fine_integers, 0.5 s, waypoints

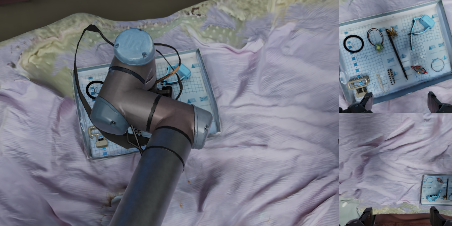R 375 -333 456, 48 2 -88, 0 100 2, 88. L 617 56 199, 0 0 -100, -26 -97 0, 87. Camera 126 94 1396, 36 -8 -93, -21 -98 0
37543,-33327,45575,86,26371,298,8758,61715,5599,19899,31131,-4082,-22,8702

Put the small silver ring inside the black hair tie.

done
